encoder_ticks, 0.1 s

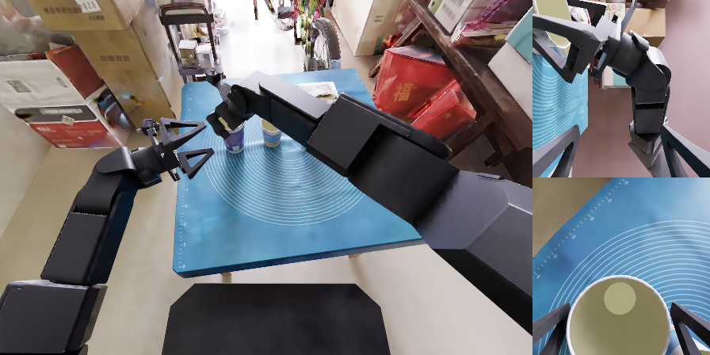R joints -52 -6 60 -45 -40 7 53, 676 124 110, 33 38 -86, 77 -64 0, 99. L joints 4 -22 -4 95 111 7 -55, 531 154 205, 49 -87 -1, 1 -1 100, 81. Torso joints 198. Base. Camera 219 25 588, 50 0 -86, 0 -100 0
1456,1979,2727,1537,1596,2125,2653,99,2089,1801,2001,3129,3316,2130,1424,81,198,0,0,2048

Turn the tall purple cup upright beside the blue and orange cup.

1455,1979,2727,1536,1595,2121,2661,100,2089,1801,2001,3129,3316,2130,1424,82,198,0,0,2048
